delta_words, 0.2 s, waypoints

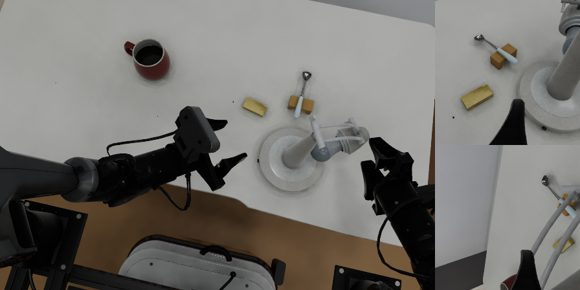R 281 616 129, -12 51 85, 6 86 -51, 54. L 24 629 158, 79 49 38, 48 -8 -88, 67. Camera 852, 0 97 23, 100 0 0

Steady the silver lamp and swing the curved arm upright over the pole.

R left 1 down 8 away 3 tipaway 1 cw 1 tipleft 16 close 1 L right 74 down 22 near 6 tipaway 6 cw 6 tipright 5 close 1
